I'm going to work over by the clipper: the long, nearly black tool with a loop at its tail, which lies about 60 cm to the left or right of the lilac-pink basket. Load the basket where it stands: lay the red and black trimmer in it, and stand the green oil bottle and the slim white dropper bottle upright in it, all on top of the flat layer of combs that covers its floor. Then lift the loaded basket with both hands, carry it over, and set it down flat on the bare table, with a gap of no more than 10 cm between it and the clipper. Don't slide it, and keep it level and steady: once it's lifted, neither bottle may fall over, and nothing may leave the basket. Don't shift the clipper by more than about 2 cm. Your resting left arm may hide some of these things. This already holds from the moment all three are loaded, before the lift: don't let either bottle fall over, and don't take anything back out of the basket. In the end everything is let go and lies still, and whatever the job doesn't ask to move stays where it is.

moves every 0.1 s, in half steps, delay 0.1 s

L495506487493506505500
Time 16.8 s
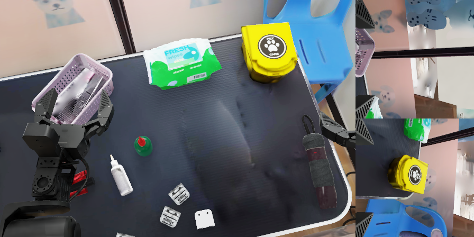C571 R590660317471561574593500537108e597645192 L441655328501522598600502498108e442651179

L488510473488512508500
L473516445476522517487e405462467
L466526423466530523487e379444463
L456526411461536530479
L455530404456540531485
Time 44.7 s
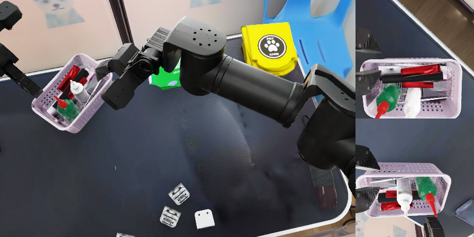C571 R448680338445583513431447549031e559615284 L403679331513599491581484443032e408591261

R490532500 L504538499
R492530498 L504532499
R494518499498498498469 L502518498500498500468
R497508497498498498469 L502508498500498500468
R498500500500500500478 L500502502500500500478
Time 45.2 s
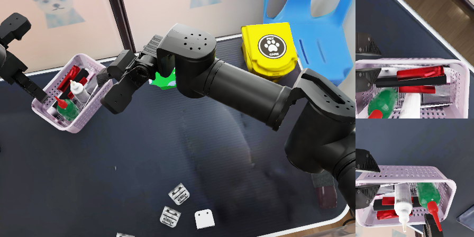C571 R447685338446583512430448548009e554615283 L404685330514599491581483444004e409595262

R498500498500500500492
R498500498500500500492
R498500498500500500492
hold
R500490498 L498490500
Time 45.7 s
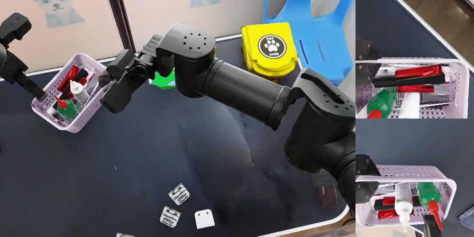C571 R447685338446583512430447549009e554615283 L404685331514599491581483444003e409594262

R500478500 L500478500
R498458502 L498458502
R497444503 L497442503
R513432497 L513432499
R531428490 L530428492
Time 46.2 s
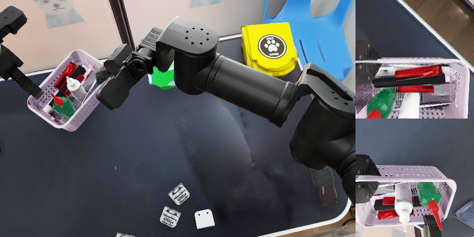C571 R448676337447584512430448549009e561614284 L405676329514599490581483444003e407591260

R560446476 L562446479
R583464465e612504504 L583464467
R597484458e618506493 L597480460
R599490458 L599488458
R600496454 L600494456
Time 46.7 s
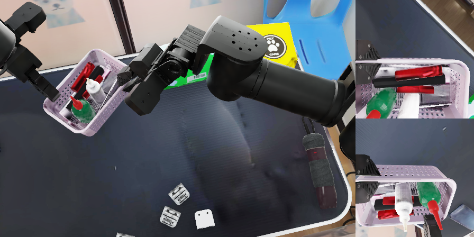C571 R468668329446583512430448548009e584614283 L426668321513599490581484444003e402586257

R600498456 L599496458e505476507
R597494458 L596490462
R599494458 L598488462
R601498459 L601490459
R603498459e593488440 L604492457
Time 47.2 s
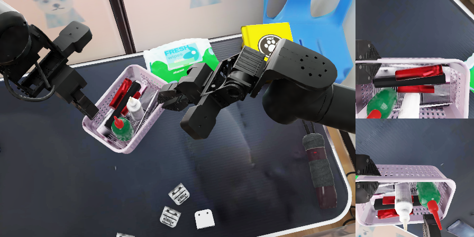C571 R490667319446583512430447548009e607614275 L448668311514598490581482443003e404584258

R605500457e592480434 L606494456e514466513
R604502455 L606496456e517452514
R600500454 L597494458
R600498454 L597496458
R600500454 L598496456
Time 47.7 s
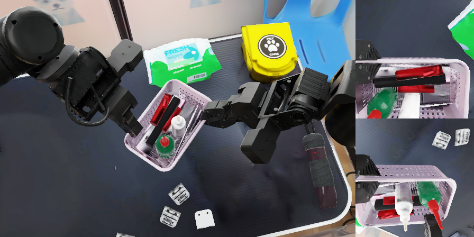C571 R519667307446583512430447549008e631603257 L477668298514599490581483444003e409578263

R600498454 L598496456
R600498454 L600496456e540476525
R602500455 L600496456e545476528
R600500454 L598496456
R600500452 L600498454
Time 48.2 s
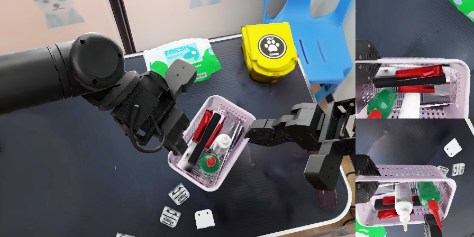C571 R542667297445583513430447548008e644584241 L499667289513599491581484444003e418575269

R600504452498498498492 L600502454500500498497
R602510453 L600506454
R591524458e496432471 L591518460
R580536462e495450487 L579530464
R549554474 L548548478
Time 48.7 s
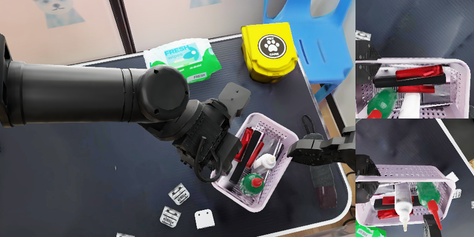C571 R567671286446583512430447547008e646567230 L525672277513599491581484444003e433578276

R523566487 L523560489
R507556495 L507552497
R505542497 L504538499
R502530500 L504524501
R502522500 L502518500e497530497
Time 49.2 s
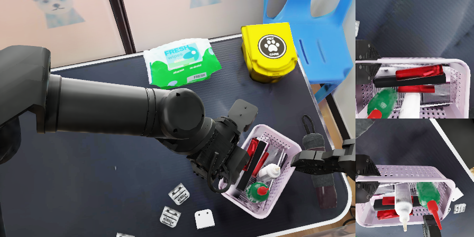C571 R569682284446583512430447548008e646569232 L527683276514599491581484444003e438585277

R502518500 L503514503e495532497
R502518500 L504512501
R502510500 L504506501
R502504500
hold
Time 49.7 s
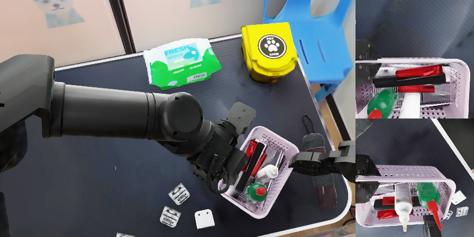C571 R570685284446583512430448548008e646572233 L527686276514599491581484444003e438589277

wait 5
R502502498500500500522 L502500500498498500527
R502502498500500500522 L502500500500498500527
R500502500500500500519 L500500500500500500522
R497498503502500500508 L499500496500502500509
R504482501 L498482498
R508464500 L498464500
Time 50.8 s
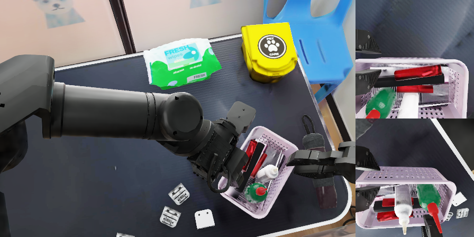C571 R570685284446583512429448548029e646570232 L527685275514599490581483444029e437588277

R517438498 L494436507e482474496
R523418497 L492416508e479466495
R529404498502500500531 L494400509500500498530
R529398498502500500531 L494394511502500498530
R522422501502500498540 L493418513504500501540
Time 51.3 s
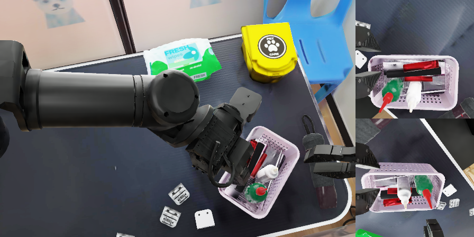C571 R576665282445583511430447548051e644557226 L526664276514598490582482445052e434581276

R516448501502500498539 L496444509502500500538
R507474497500500500529e491476496 L497474503500500500528
R502492500500500500516e495486503 L497492505502500500515
R498500498500498500505 L498500502502500500505
hold
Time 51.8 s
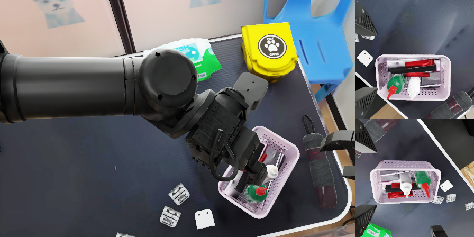C571 R578658282446583512430447548090e642550222 L526657277514598491581483445090e433575275

hold
L497498503
hold
hold
hold
hold
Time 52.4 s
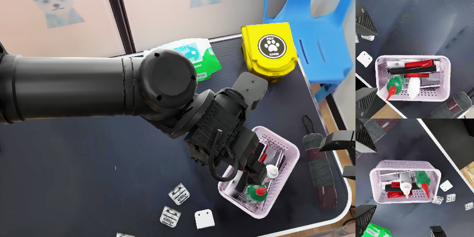C571 R578658282446583512430447548090e642550222 L525657277514599491582483445090e432575275

hold
hold
hold
hold
hold
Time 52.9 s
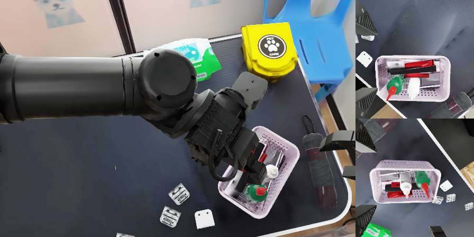C571 R578658282446583512430447547090e642550222 L525657277514599491582483445090e432575275

hold
hold
hold
hold
hold
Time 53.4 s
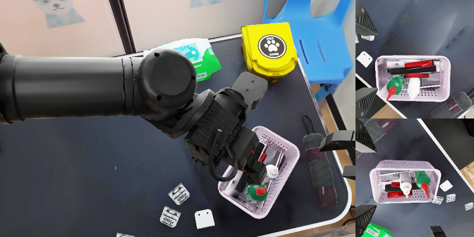C571 R578658282446583512430447547090e642550222 L525657277514599491582483445090e432575275

done
